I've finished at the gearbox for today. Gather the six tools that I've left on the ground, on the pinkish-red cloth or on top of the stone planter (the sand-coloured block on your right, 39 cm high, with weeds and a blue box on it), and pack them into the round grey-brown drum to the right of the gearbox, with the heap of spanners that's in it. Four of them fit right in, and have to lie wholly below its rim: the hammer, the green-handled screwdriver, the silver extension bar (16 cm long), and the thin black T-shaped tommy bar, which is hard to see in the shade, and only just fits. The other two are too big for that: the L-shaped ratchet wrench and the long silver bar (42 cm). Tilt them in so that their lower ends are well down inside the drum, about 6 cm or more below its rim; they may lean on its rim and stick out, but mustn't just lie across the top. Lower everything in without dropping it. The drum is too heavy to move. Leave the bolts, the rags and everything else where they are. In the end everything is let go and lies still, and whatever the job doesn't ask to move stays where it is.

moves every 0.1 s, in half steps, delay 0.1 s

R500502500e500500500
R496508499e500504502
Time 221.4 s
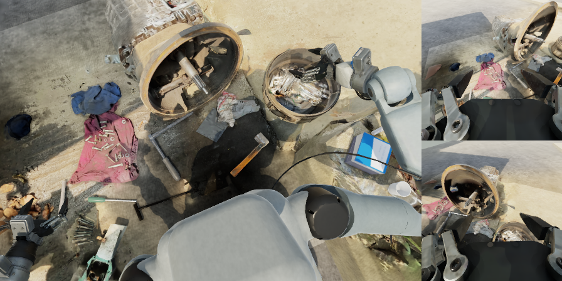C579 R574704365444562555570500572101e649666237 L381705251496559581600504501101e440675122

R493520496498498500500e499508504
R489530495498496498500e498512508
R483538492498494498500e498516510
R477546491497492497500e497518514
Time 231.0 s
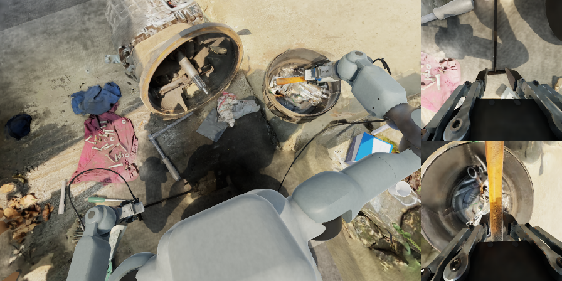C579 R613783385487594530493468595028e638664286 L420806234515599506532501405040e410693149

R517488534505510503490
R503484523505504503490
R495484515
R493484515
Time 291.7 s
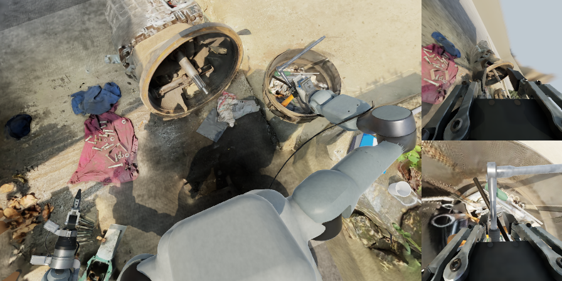C579 R603810388488581557581475553031e630676293 L386736256513507599545411500046e425677129

R502516482
R501512486
R499506494
R499504496
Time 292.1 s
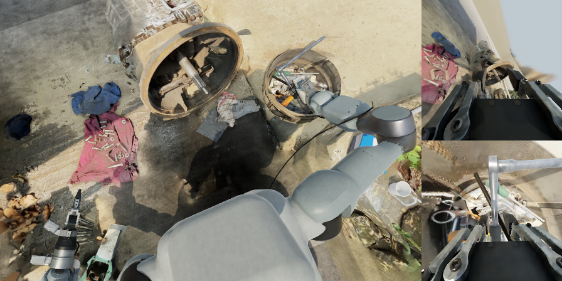C579 R604811387488582556581475553031e630676293 L386736256513507599545411500046e425677129

hold
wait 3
R504472482
R507444467
R509402467
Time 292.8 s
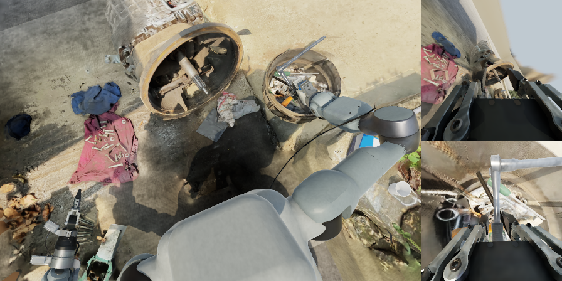C579 R605807383489582556581475553031e633671290 L386736256513507599545411500046e425677129

R500376473500500500500
R516368475501518504505
R533376470501534506505
R555390455497548505500
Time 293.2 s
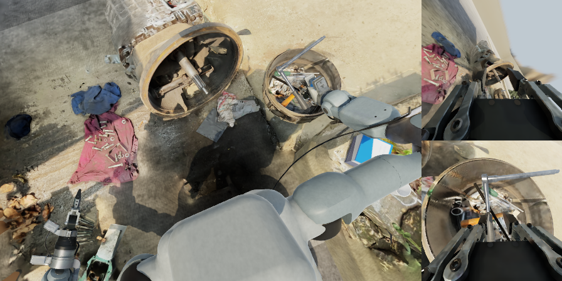C579 R613784376496583555588476541034e642654278 L386736256513507599545411500046e425677129

R566394453499556506500
R572398452499558506500
R576400451499558506500
R580400454501558506500
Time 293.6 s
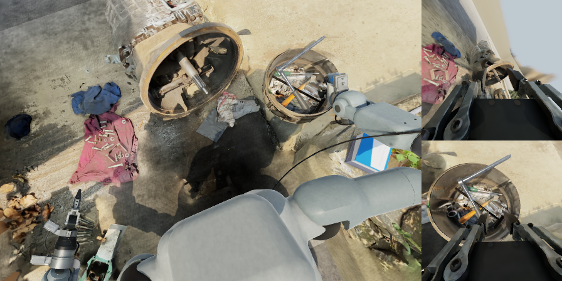C579 R630764365517585550598480501035e646641264 L386736256513507599545411500046e425677129

R582402452501556506500
R586406451502554509500
R590408452502554509500
R597412449502552509500
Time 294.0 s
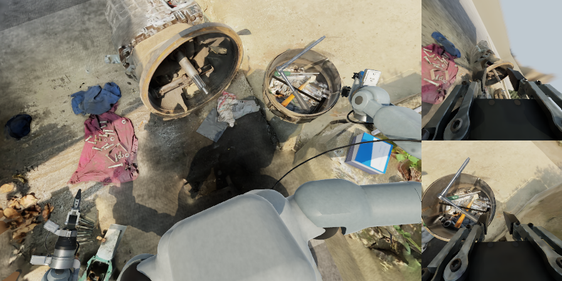C579 R649747353530587539591486461035e647632249 L386736256513507599545411500046e425677129

R599412450504550509500
R606416445504550509500
R608418446504550509500
R610422446504548511500e485472454
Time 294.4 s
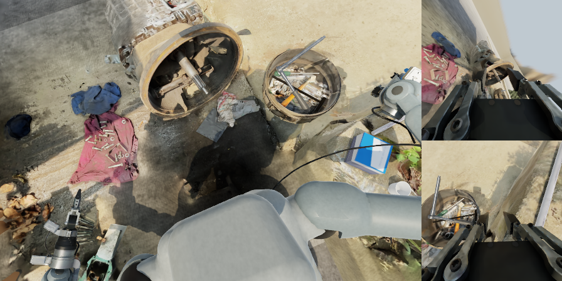C579 R669731341535589528572493431035e645626236 L386736256513507599545411500046e425677129

R614424445503546513500e486476460
R608432448502540509500
R596440453503536507500
R564458471503524507500
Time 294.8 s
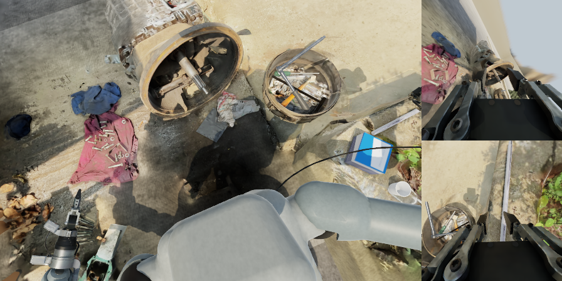C579 R688720329534592518550499413035e643623230 L386736256513507599545411500046e425677129

R547468480503516505500
R523484491502508502500e505518489
R511490498e506518493
R501498504
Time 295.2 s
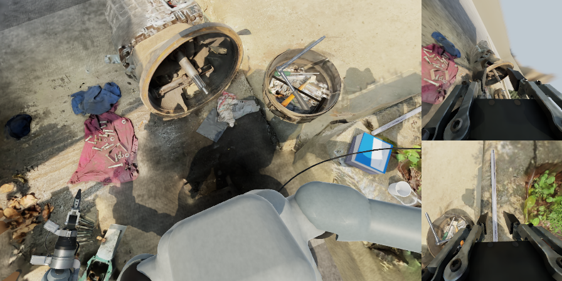C579 R694716326533593516544500410035e643623228 L386736256513507599545411500046e425677129

hold
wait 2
R507514504
R515532505
R523556507
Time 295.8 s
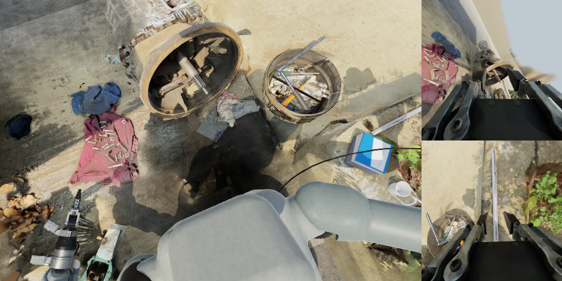C579 R695719327533593517544501410035e644626229 L386736256513507599545411500046e425677129

R530570511e515538526
R528570510e516540528
R526564512
R525550507
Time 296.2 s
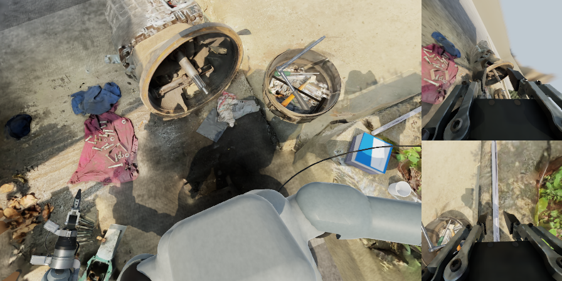C579 R700732330533593517544501410035e646631234 L386736256513507599545411500046e425677129

R521540505
R516526503
R510518502
R506506501500502498464e502516498
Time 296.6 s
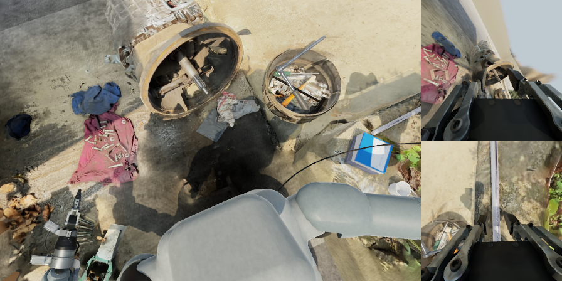C579 R703738331533593517544500410035e647633238 L386736256513507599545411500046e425677129

R502502500500502498464e503514495
R500500502502502500475
R498500500500500500486
R500500500500500500486
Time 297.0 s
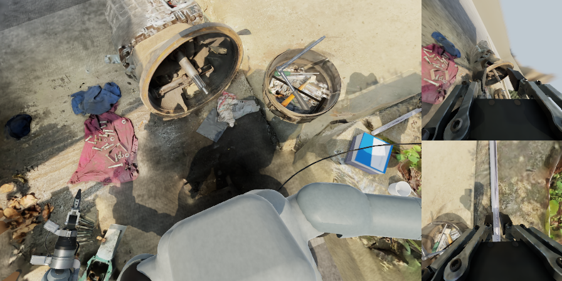C579 R703738331534593516543500410015e648635238 L386736256513507599545411500046e425677129

R500500500500500500486
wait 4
R497470503
R496438507
R485444552496508499490
R477470587491514496490
R458516618488514497490
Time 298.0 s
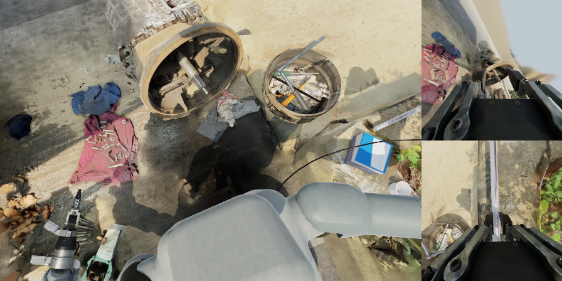C579 R700732337535593509539494408015e647638246 L386736256513507599545411500046e425677129

R458538620488516499490
R468548608484518497490
R470548608486520497490
R463550605488520497490
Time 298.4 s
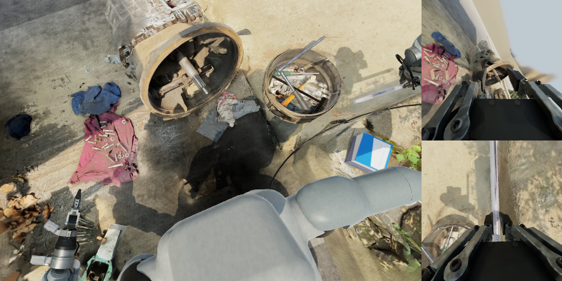C579 R689743361536593494530483406015e642652276 L386736256513507599545411500046e425677129

R456552599490520498490
R447554585494518499490
R439556575496518499490
R429558562500518500490
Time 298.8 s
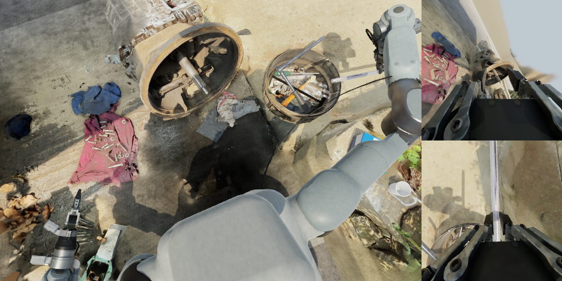C579 R675755380535592486520478405015e625665302 L386736256513507599545411500046e425677129

R421560552502516500490
R414560539506512501490
R407560531508512502490
R397558521509508504490e486542497
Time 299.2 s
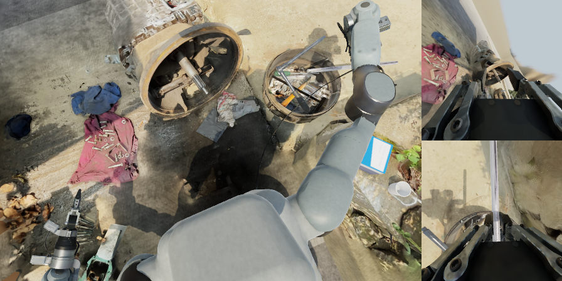C579 R657768388533593486511481402015e610674313 L386736256513507599545411500046e425677129

R385556520511506505490e497544487
R368540514512504513490
R365520508511502517490
R368492494511500523490
